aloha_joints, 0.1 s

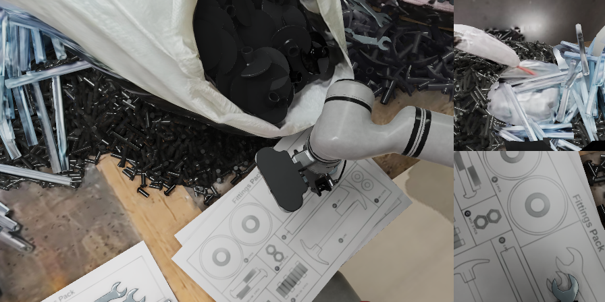R joints 25 105 -118 -86 -143 -88 136, 264 -210 28, -1 0 -100, 99 -14 -1, 14. L joints -22 -117 51 74 134 59 -128, 529 317 183, 80 -23 -56, -28 -96 0, 62. Camera 176 28 931, 23 -16 -96, -57 -82 0
[-0.380, -2.038, 0.886, 1.287, 2.341, 1.025, -2.237, 1.00, 0.433, 1.841, -2.059, -1.493, -2.494, -1.538, 2.376, 0.22]

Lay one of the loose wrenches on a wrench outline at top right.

[-0.380, -2.038, 0.886, 1.287, 2.341, 1.025, -2.237, 1.00, 0.437, 1.840, -2.055, -1.498, -2.493, -1.536, 2.375, 0.00]
